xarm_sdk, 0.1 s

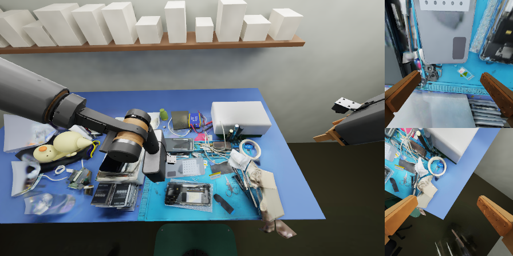R 426 -341 268, 30 9 -95, 53 -85 9, 72. L 414 121 52, 0 1 -100, -100 -9 0, 72. Base. Camera 231 -2 539, 61 2 -80, 0 -100 -2
right.set_servo_cartesian([425.5, -341.4, 267.9, 174.8, -17.3, 33.5])
right.set_gripper_position(850)
left.set_servo_cartesian([414.0, 121.4, 51.6, -179.7, 0.6, -84.9])
left.set_gripper_position(850)
base.move(0.0, 0.0, 0.0)

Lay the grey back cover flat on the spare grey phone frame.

right.set_servo_cartesian([460.5, -302.4, 238.7, 176.2, -14.2, 25.2])
left.set_servo_cartesian([414.0, 121.6, 51.6, -179.7, 0.6, -84.9])
